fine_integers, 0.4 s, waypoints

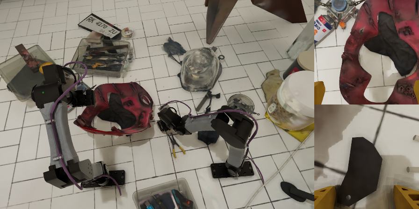R 288 -11 17, 56 26 -79, 42 -91 0, 59. L 274 359 310, 46 1 -89, 3 -100 0, 93. Camera -164 49 984, 50 -2 -87, -7 -100 -2
28826,-1108,1686,-27780,-6132,-9605,5911,27404,35920,30981,-30440,-486,-7491,9300

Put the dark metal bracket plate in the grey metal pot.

29557,-711,1889,-27967,-6197,-9333,5862,27393,35915,30992,-30442,-486,-7497,9300
